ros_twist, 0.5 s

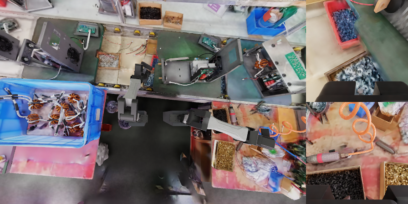R -91 -501 217, -6 -62 -78, -100 4 4, 30. L 351 105 53, 45 -45 -77, -57 -81 14, 3. Camera 40 84 898, 12 -4 -99, 0 -100 4

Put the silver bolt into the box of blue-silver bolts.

right_twist: {linear: {x: 0.000, y: 0.000, z: 0.000}, angular: {x: 0.00, y: 0.00, z: 0.00}}
right_gripper: {position: 0.030}
left_twist: {linear: {x: -0.001, y: 0.000, z: -0.002}, angular: {x: 0.00, y: 0.00, z: 0.00}}
left_gripper: {position: 0.000}
